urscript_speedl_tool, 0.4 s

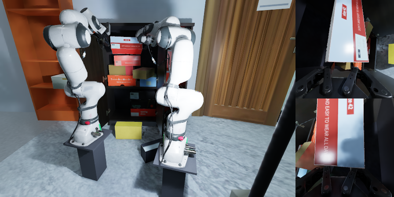R -49 -47 1461, -38 40 84, -6 -91 40, 57. L -362 -57 1408, 32 63 71, 11 72 -68, 57. Camera 921, 0 33 94, 100 -1 0

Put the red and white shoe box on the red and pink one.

speedl(in_tool([-0.046, 0.059, 0.103, -0.25, -0.08, -0.07]), a=5) # right
rq_move(95) # right
speedl(in_tool([-0.031, -0.101, 0.081, 0.20, -0.08, 0.12]), a=5) # left
rq_move(94) # left
